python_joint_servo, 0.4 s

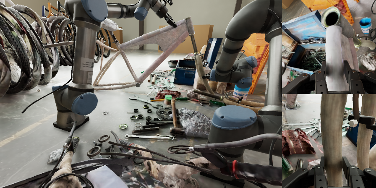R joints -89 -121 -107 2 140 -54, 670 -304 188, 43 77 -48, 90 -37 21, 34. L joints -105 -105 -69 -44 66 51, 668 -41 552, 58 -57 -57, -81 -36 -46, 34. Camera -500 -259 477, 85 36 -38, 38 -92 0
right.servo_j([-1.548, -2.120, -1.875, 0.031, 2.437, -0.941])
right.gripper.move(0.034)
left.servo_j([-1.832, -1.839, -1.209, -0.769, 1.157, 0.897])
left.gripper.move(0.034)

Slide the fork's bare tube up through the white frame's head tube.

right.servo_j([-1.516, -2.033, -1.881, 0.008, 2.390, -0.883])
right.gripper.move(0.000)
left.servo_j([-1.832, -1.839, -1.209, -0.767, 1.158, 0.896])
left.gripper.move(0.000)
